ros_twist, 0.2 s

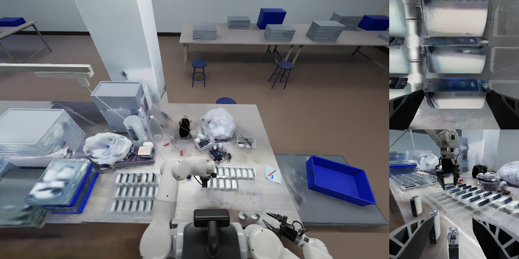R 147 -388 124, 60 78 -16, 79 -61 -3, 50. L 409 -11 44, 0 0 -100, -100 3 0, 73. Camera -46 59 1202, 64 0 -76, 1 -100 0

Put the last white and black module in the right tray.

right_twist: {linear: {x: 0.000, y: 0.000, z: 0.000}, angular: {x: 0.00, y: 0.00, z: 0.00}}
right_gripper: {position: 0.050}
left_twist: {linear: {x: 0.002, y: -0.002, z: -0.016}, angular: {x: 0.00, y: 0.00, z: 0.00}}
left_gripper: {position: 0.060}
